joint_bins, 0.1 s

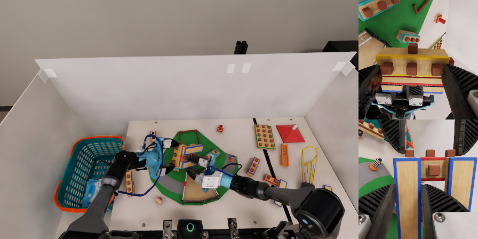R joints 36 88 -27 -29 -45 -32, 272 29 150, 51 82 -25, 66 -20 72, 31. L joints -6 74 -48 -62 49 -30, 296 97 192, 40 -71 -57, 68 -19 71, 76. Camera -80 70 905, 63 0 -78, -2 -100 -1

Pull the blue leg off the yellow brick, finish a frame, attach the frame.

127 128 128 127 128 129 0 127 128 128 128 127 128 98
